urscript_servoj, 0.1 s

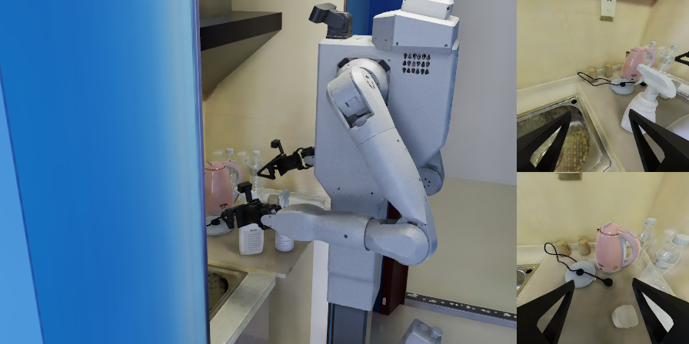R joints 32 -4 -3 125 -7 -26 -2, 440 -254 235, 92 -2 -38, -3 -100 -1, 89. L joints -36 16 -3 -123 6 10 19, 392 146 224, 84 -48 -27, -49 -87 0, 89. Camera -316 1677 984, 35 -87 -34, -93 -38 0
servoj([0.5539, -0.0703, -0.0532, 2.1866, -0.1140, -0.4562, -0.0347]) # right
rq_move(2) # right
servoj([-0.6292, 0.2796, -0.0601, -2.1484, 0.1012, 0.1830, 0.3229]) # left
rq_move(2) # left

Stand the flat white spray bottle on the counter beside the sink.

servoj([0.5552, -0.0702, -0.0587, 2.1882, -0.1201, -0.4562, -0.0348]) # right
servoj([-0.6243, 0.3280, -0.0922, -2.1221, 0.1035, 0.1235, 0.3959]) # left
